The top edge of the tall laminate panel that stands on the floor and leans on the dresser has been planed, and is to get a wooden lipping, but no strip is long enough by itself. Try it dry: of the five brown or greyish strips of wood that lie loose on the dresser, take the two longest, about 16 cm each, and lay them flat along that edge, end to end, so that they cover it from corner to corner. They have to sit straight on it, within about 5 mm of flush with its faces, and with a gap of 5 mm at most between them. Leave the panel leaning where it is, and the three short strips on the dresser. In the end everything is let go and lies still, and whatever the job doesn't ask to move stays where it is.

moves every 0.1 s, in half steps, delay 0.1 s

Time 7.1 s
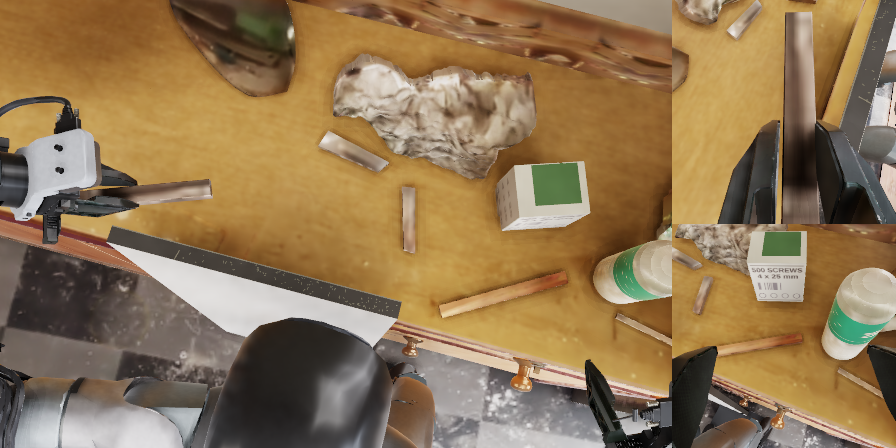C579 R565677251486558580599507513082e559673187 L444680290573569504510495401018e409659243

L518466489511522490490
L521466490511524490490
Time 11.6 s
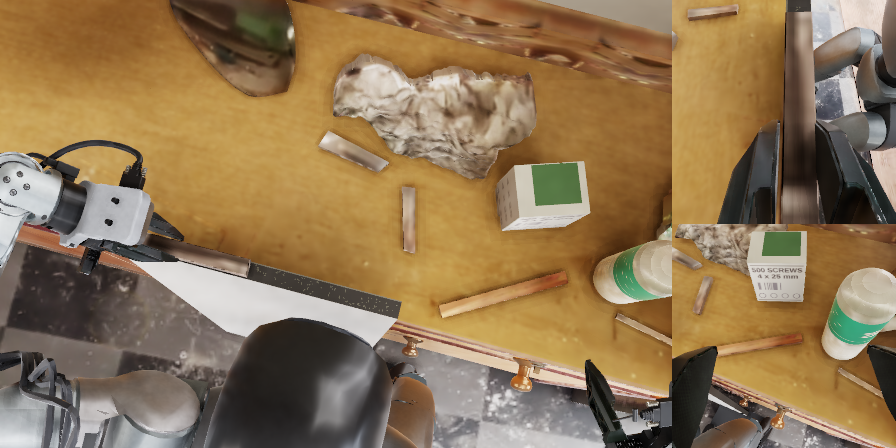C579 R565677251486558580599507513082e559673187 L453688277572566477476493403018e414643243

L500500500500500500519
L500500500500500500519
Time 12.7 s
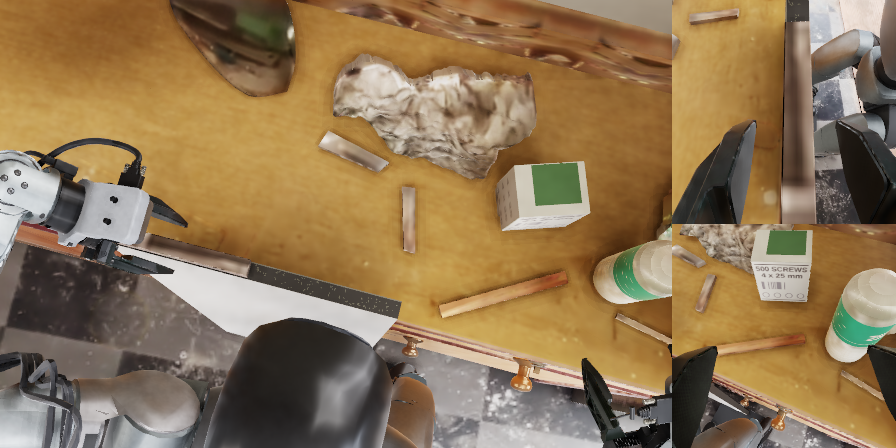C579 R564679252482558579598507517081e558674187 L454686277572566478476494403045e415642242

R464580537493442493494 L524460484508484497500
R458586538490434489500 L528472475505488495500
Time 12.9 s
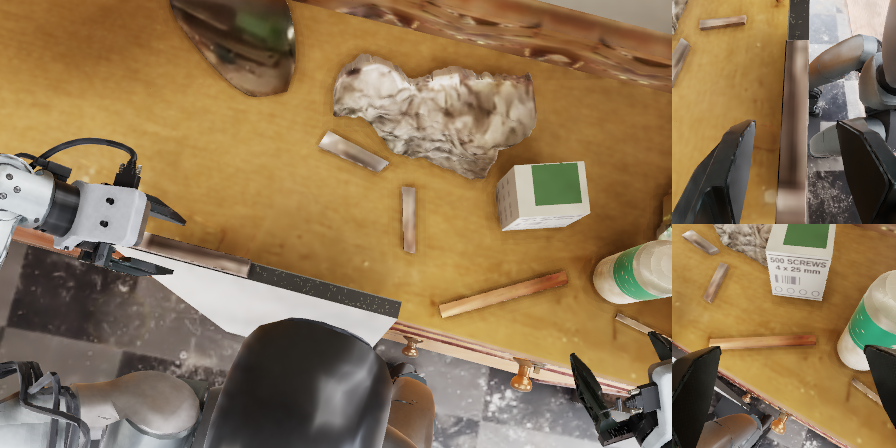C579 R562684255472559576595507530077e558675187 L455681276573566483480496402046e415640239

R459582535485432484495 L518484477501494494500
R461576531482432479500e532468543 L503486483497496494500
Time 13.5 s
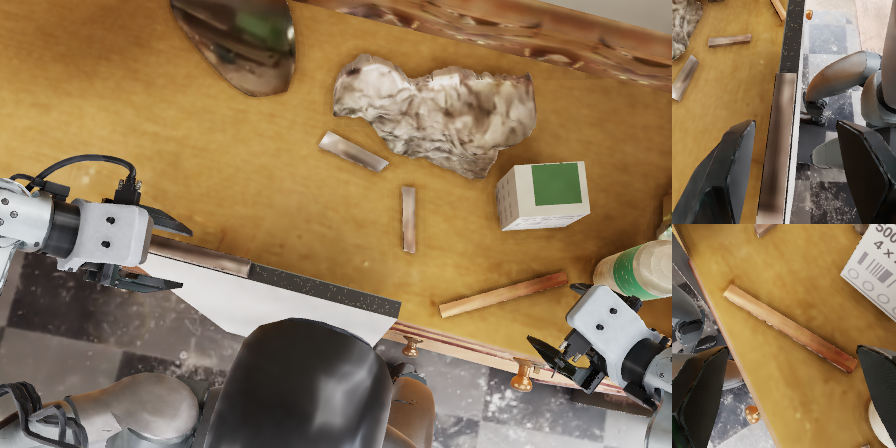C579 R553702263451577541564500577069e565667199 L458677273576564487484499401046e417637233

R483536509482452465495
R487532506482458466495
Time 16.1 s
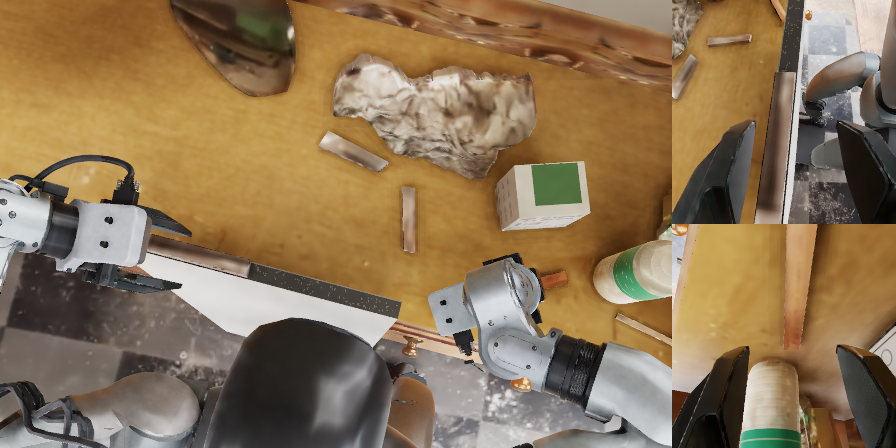C579 R550714269538592509474501596047e564658238 L457677273576564487484498401046e418636233

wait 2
R500516502
R499532504
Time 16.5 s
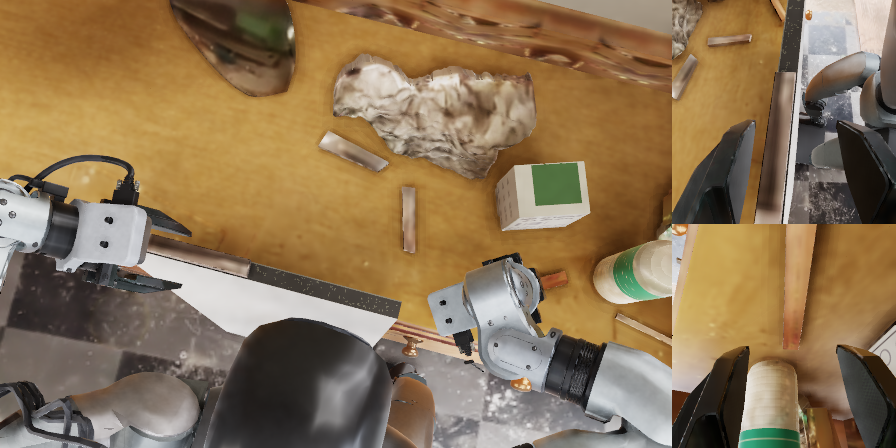C579 R550714270538592510473501596047e564658239 L457677273576564487484498401046e418636233

R499554504
R501564506
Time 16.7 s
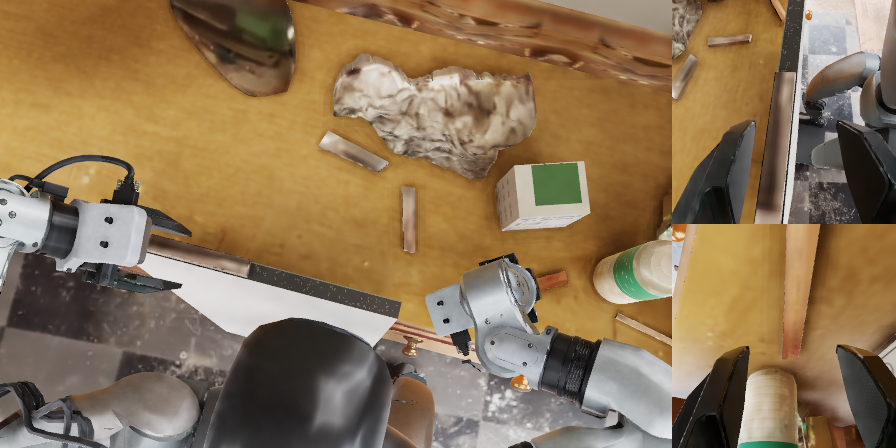C579 R549717270538592509473502596047e563660240 L457677273576564487484498401046e418636233

R503554506e490518522
R503538506e491506518
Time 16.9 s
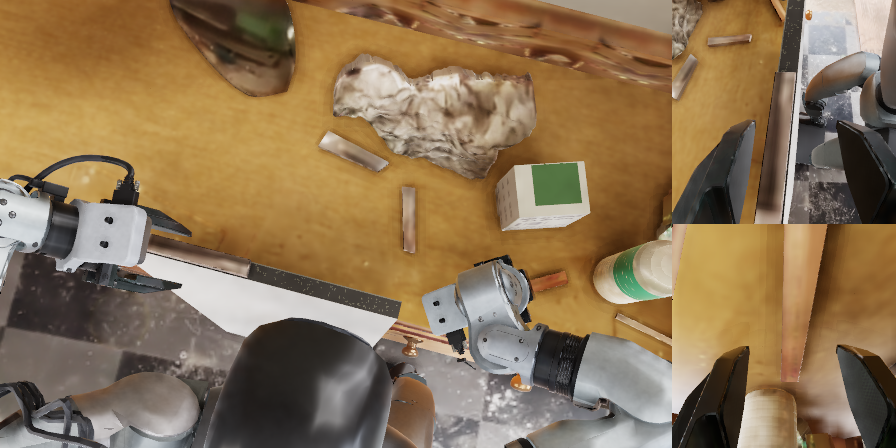C579 R549723270538592509473501596047e563663242 L457677273576564487484498401046e418636233

R506524497500502500490
R505522493498502500490
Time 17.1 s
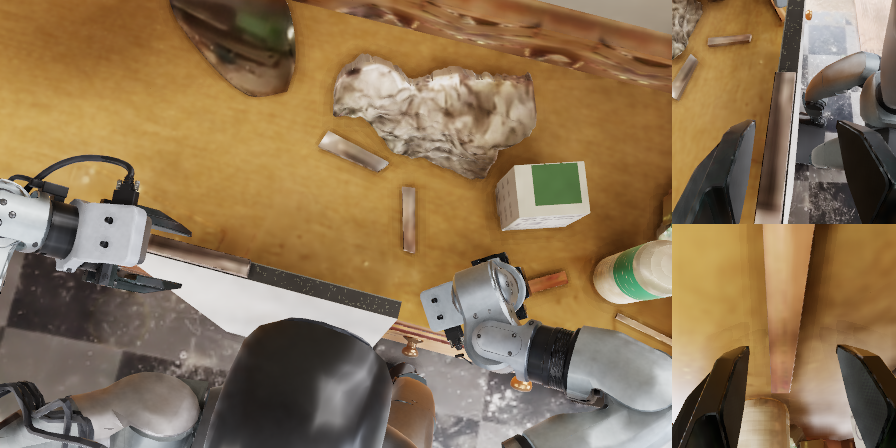C579 R549725271538592511472500596045e562663243 L457677273576564487484498401046e418636233

R503512495498502500460
R501508496498500500462
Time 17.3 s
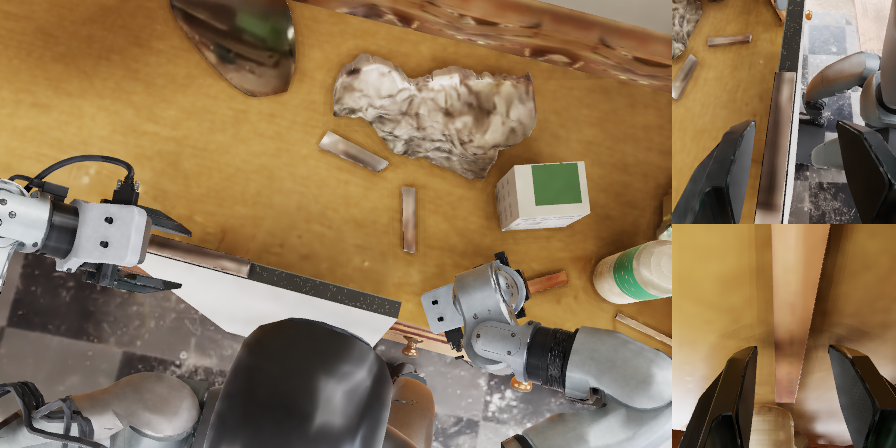C579 R549727271538592510473500596031e562664243 L457677273576564487484498401046e418636233

R500504498498500500476
R499504496498500500486e495494507
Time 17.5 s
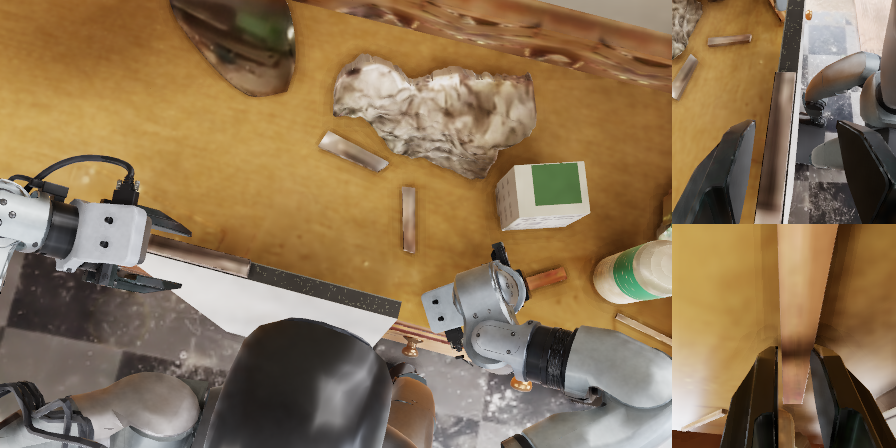C579 R550727271538592510473500596015e562664244 L457677273576564487484498401046e418636233

R499504496498500500486e495494507
R499504496498500500486
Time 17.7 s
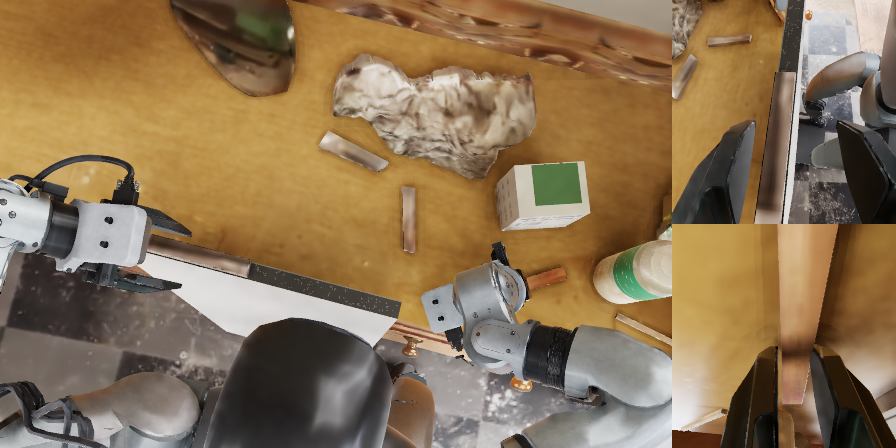C579 R550727271538592510473500596015e561664244 L457677273576564487484498401046e418636233

R499504496
R499504496
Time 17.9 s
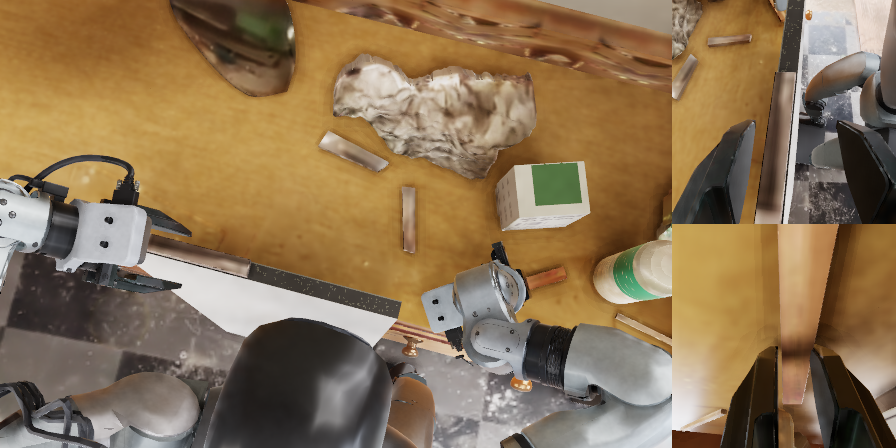C579 R550727271538592510473500596015e561663244 L457677273576564487484498401046e418636233

R500504498
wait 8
R500488498
R500474498
R499436496500490500490
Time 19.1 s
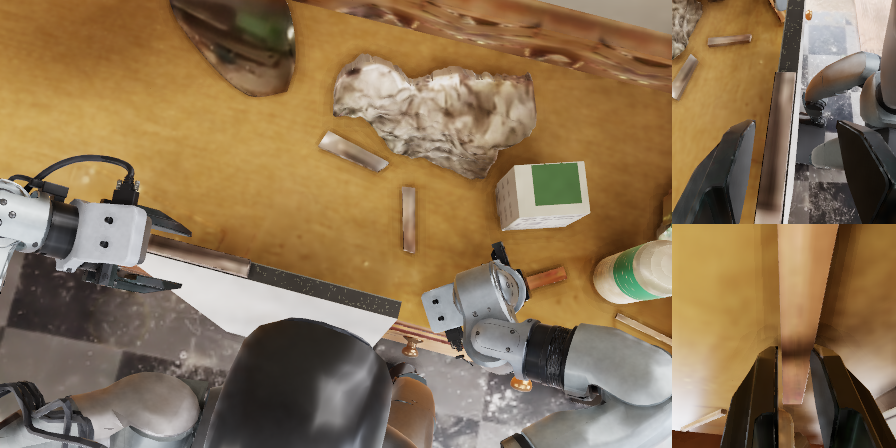C579 R550727271538592510473501596015e561662244 L457677273576564487484498401046e418636233

R498408498504480499490
R495400493506460497490
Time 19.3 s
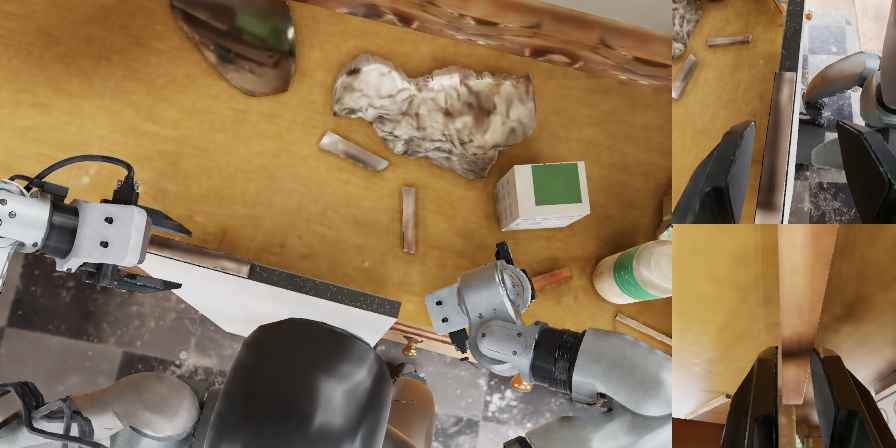C579 R550721270538592511471500596015e562659241 L457677273576564487484498401046e418636233

R490408488504446497490
R486422486504438497490
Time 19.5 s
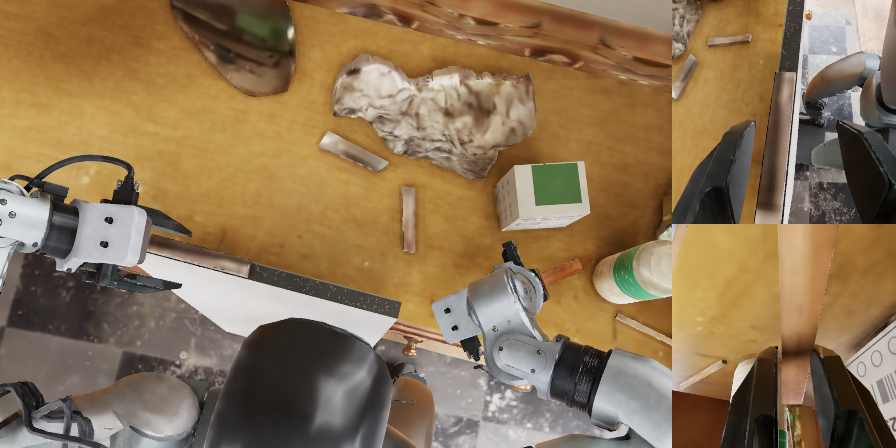C579 R551712270537591517461498592015e564653235 L457677273576564487484498401046e418636233

R480432489504434497490
R474444490503432495490
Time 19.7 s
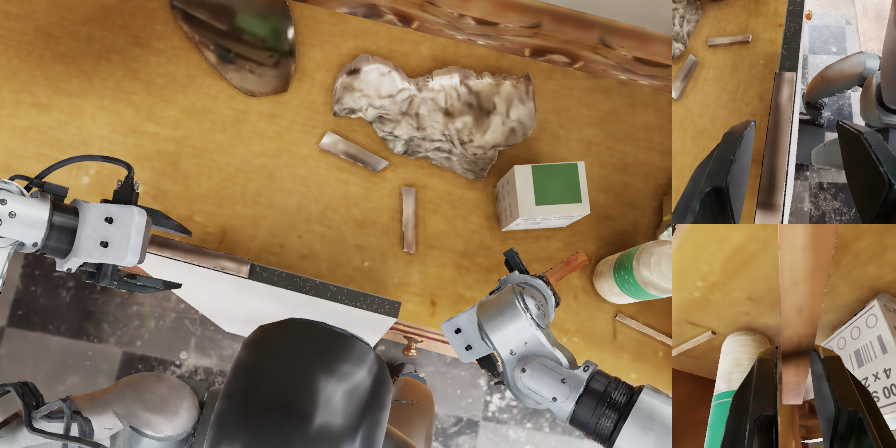C579 R550705269534590525446497584015e565649226 L457677273576564487484498401046e418636233

R474448492503432495490
R470454493504432497490
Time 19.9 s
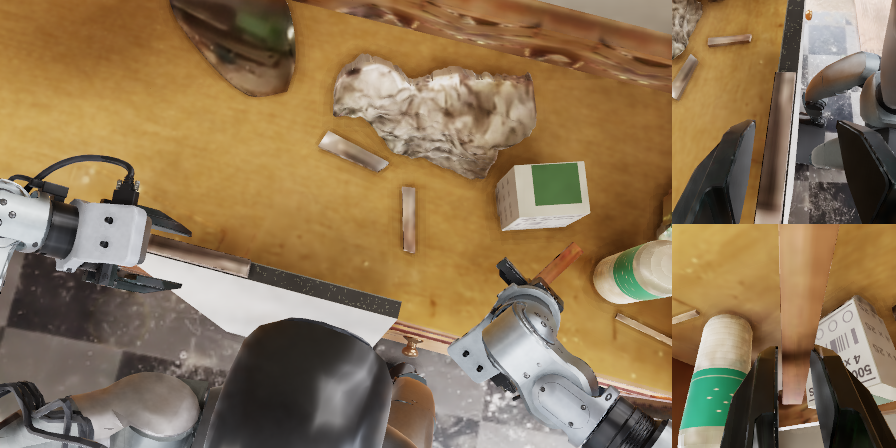C579 R548700268530589533430497572015e565647219 L457677273576564487484498401046e418636233

R470456493506432497490
R466458493506430499490
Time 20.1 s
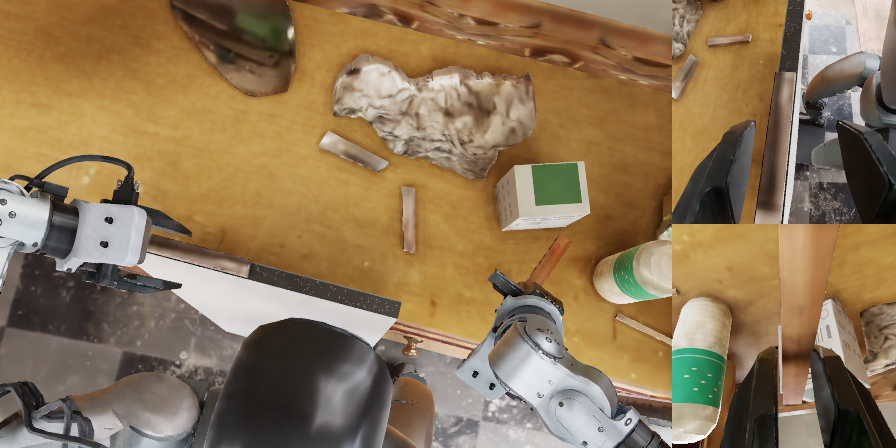C579 R546696268523589540417496556015e565647213 L457677273576564487484498401046e418636233

R464458494506430499490
R459462497506428501490
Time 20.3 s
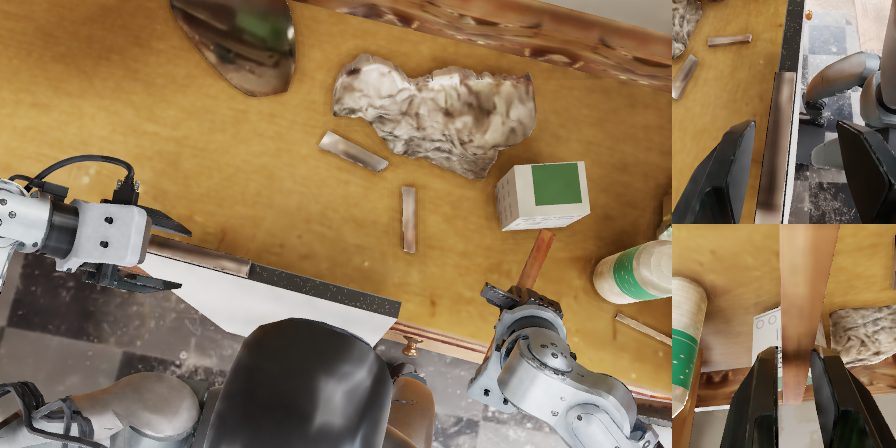C579 R543692267515587546408496538015e564648209 L457677273576564487484498401046e418636233

R457464497506430501490
R455468499506430501490
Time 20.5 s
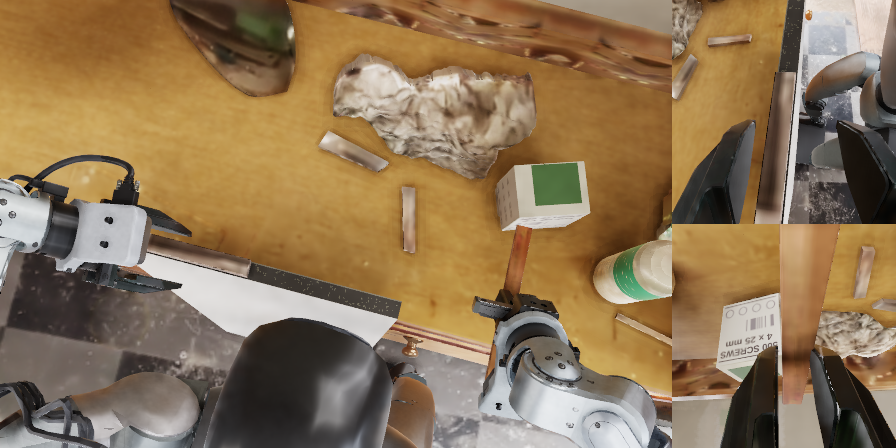C579 R539689267503587550402494517015e564648208 L457677273576564487484498401046e418636233

R453468500508432501490
R448472503506430501490
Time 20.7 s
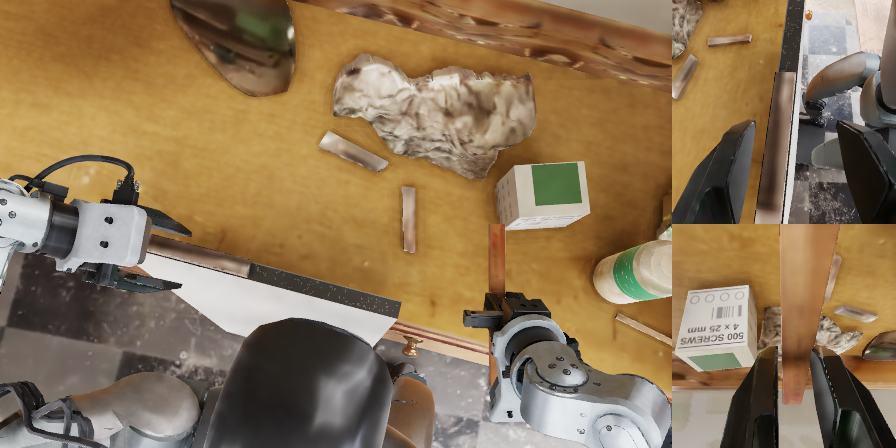C579 R535686267492586551400493495015e564647209 L457677273576564487484498401046e418636233

R444474503504432501490
R441478508502432502490
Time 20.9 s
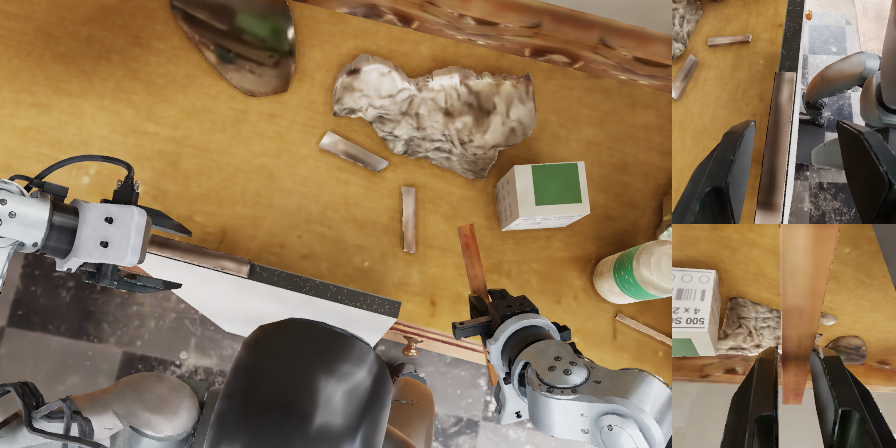C579 R529684267480585549404493474015e564646211 L457677273576564487484498401046e418636233

R437480511502434502490
R429482514502434500490
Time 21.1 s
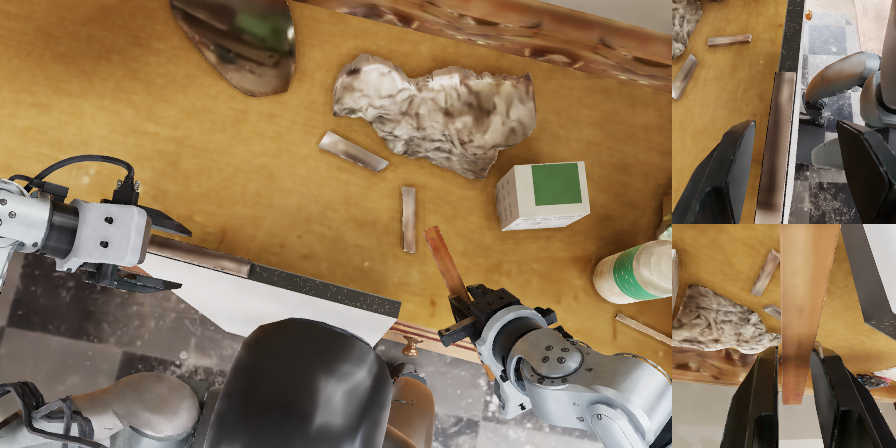C579 R524683267470585543412492454015e564644215 L457677273576564487484498401046e418636233

R424482517502434500490
R418486520500434498490e479492605
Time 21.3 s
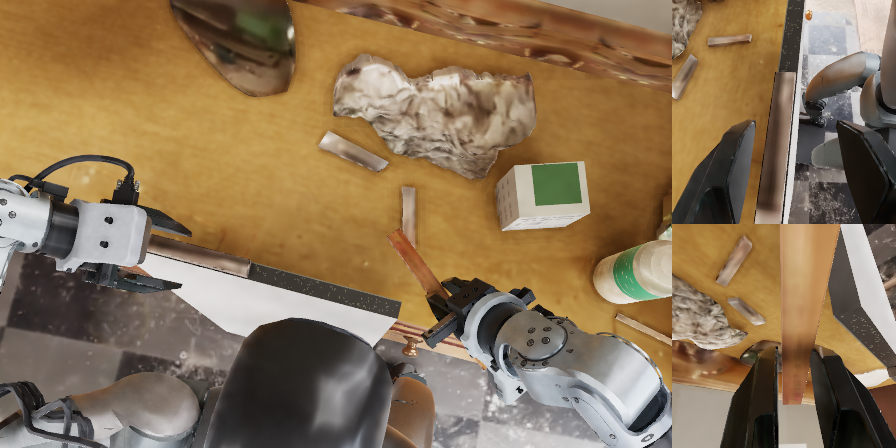C579 R517683267461585535424491436015e563642222 L457677273576564487484498401046e418636233

R415486525499436494490e465498615
R414486529501442492490
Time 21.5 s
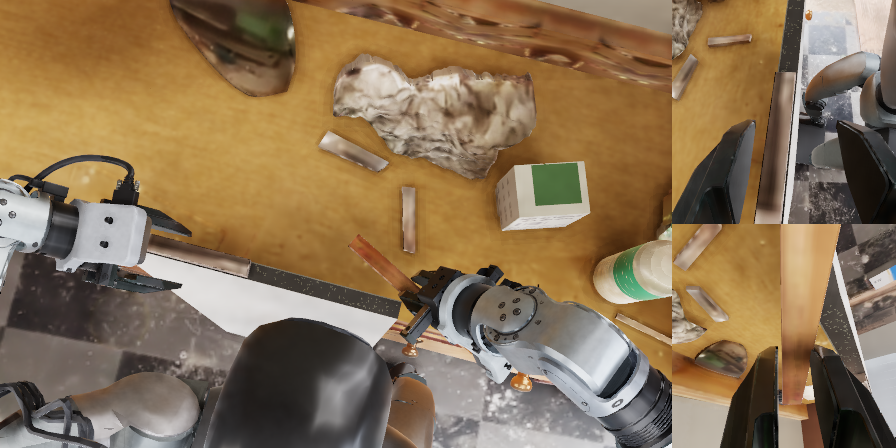C579 R509683268456587523439490421015e560641232 L457677273576564487484498401046e418636233

R418486532504448489490
R434496529502462488490
